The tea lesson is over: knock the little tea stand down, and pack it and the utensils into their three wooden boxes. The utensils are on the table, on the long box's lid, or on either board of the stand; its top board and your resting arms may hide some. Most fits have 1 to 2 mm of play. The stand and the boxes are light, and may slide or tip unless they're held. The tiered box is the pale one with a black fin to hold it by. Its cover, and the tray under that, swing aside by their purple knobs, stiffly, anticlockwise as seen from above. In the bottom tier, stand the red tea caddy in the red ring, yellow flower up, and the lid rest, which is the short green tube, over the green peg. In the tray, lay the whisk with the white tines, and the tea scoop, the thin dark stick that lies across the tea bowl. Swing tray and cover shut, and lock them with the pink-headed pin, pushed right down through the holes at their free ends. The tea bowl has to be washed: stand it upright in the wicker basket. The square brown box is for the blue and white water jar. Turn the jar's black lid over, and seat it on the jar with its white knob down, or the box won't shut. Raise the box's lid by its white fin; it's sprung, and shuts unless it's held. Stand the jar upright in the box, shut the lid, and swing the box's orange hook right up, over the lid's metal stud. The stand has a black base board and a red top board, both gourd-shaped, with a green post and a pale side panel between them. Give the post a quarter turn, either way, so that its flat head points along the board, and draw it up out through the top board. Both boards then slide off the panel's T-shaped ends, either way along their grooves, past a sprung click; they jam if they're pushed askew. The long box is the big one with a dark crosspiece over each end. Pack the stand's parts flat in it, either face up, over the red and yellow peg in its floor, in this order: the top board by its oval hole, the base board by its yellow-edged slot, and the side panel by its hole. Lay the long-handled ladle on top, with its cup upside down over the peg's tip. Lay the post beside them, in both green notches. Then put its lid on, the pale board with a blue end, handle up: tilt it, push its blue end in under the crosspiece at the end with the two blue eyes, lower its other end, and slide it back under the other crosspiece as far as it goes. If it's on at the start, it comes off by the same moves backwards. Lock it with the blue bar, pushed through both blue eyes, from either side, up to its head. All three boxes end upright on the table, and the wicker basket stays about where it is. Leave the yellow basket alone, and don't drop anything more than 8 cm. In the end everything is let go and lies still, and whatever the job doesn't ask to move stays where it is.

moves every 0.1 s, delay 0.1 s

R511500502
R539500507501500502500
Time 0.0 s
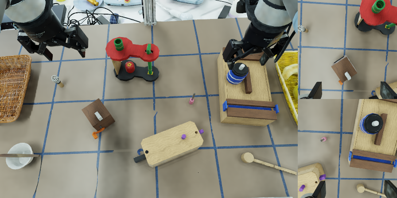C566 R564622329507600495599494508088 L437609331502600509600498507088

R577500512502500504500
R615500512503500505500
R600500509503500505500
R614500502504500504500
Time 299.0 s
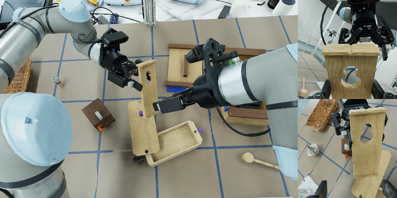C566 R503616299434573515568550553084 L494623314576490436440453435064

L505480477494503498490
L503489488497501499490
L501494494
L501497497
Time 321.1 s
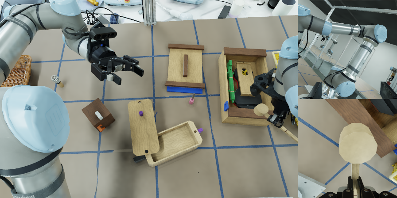C566 R603664298526591469576500565009 L483619318574484434437450441088

R499495505
R499498502
hold
hold
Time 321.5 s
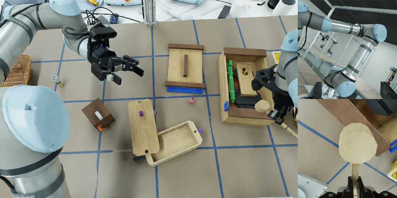C566 R603662299525591468578500563009 L483619318574484434437450441088

hold
R500499505500502500491
R499499517500507500491
R499500534500513501491
R498502554501521501491
R498506572501528501491
R497512586500534501491
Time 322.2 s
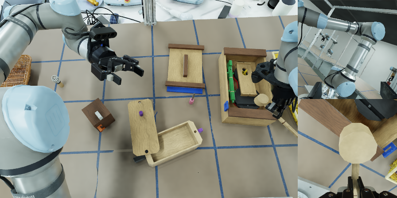C566 R603662306522592466583501555009 L483619318574484434437450441088

R497518595499539500491
R496525598498541500491
R496531595497540499491
R495533586496538499491
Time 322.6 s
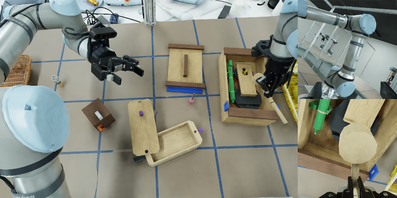C566 R602666328510592461596501527009 L483619318574484434437450441088

R496532572496532499491
R497526553496525499491
R498519534497516499491
R499511520498509500491
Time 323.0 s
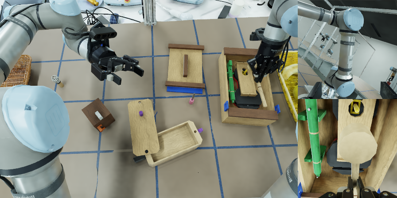C566 R600673346500590457600500500009 L483619318574484434437450441088

R500506510499505500491
R500503505
R501502502
hold
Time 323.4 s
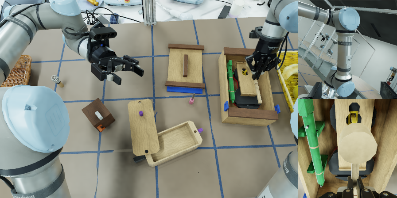C566 R600675350497590456600500494009 L483619318574484434437450441088

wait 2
R501507501
R501512501
R501518501
R500518499
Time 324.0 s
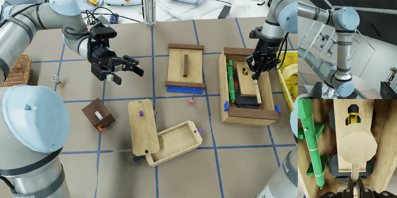C566 R600676350497590456600500494009 L483619318574484434437450441088

R500520499
R500521499
R500523499
R500520499
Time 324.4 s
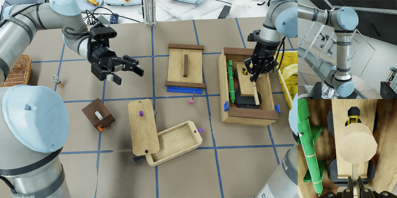C566 R600681350497590456600500494009 L483619318574484434437450441088

R500521499
R500521499
R500523499
R499520499
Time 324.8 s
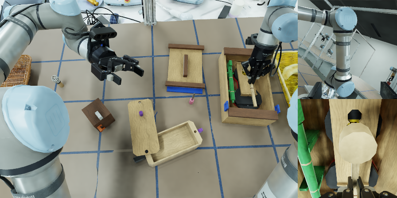C566 R600686350497590456600500494010 L483619318574484434437450441088

R499515499
R499509499
R500505499
R500503499
